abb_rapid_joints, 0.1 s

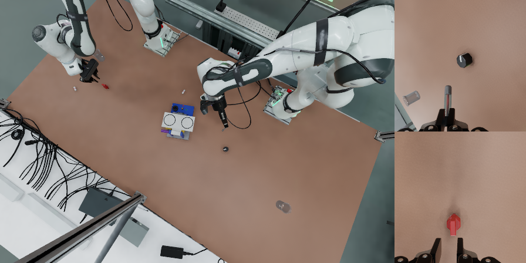R joints -31 5 20 -137 -3 143 -107, 489 -629 115, 0 -1 -100, 99 13 -1, 22. L joints -19 15 -43 -125 48 96 -39, 347 239 175, 39 65 -66, -61 -35 -71, 8. Camera 594 201 971, -16 -10 -98, -51 86 -1
T_ROB_R: MoveAbsJ [-31.2,5.1,20.1,-137.3,-3.1,143.3,-106.7], vmax, fine, tool0;
T_ROB_R: g_MoveTo 22.0;
T_ROB_L: MoveAbsJ [-19.5,15.4,-43.1,-125.3,48.3,95.6,-38.8], vmax, fine, tool0;
T_ROB_L: g_MoveTo 8.1;

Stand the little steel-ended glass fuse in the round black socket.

T_ROB_R: g_MoveTo 21.6;
T_ROB_L: MoveAbsJ [-28.6,27.8,-42.8,-112.1,56.2,86.7,-21.1], vmax, fine, tool0;
T_ROB_L: g_MoveTo 0.0;
